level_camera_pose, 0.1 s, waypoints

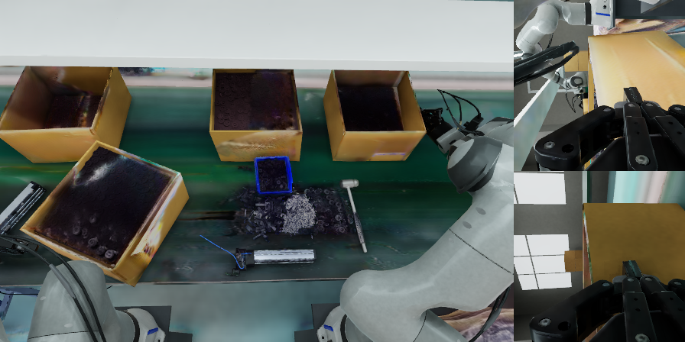R 624 806 737, -32 12 94, 5 99 -12, 0. L -577 803 208, 99 11 -11, -11 99 1, 0. Camera 942, 3 87 50, 100 -3 0
R656702434468512594505599488000 L356701302599511489489599501000

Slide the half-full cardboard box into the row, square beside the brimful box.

R648701436463512592505599489000
